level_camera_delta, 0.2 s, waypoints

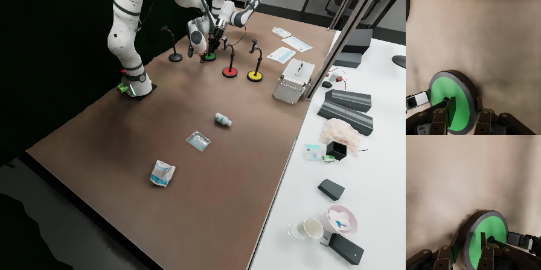R 23 734 1268, 17 73 66, 23 -68 70, 33. L 79 733 1358, -35 83 -43, 54 56 63, 33. Camera 765, 1 82 57, 100 -1 0

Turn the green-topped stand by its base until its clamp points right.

R536495509504502499499 L466494497499501505499
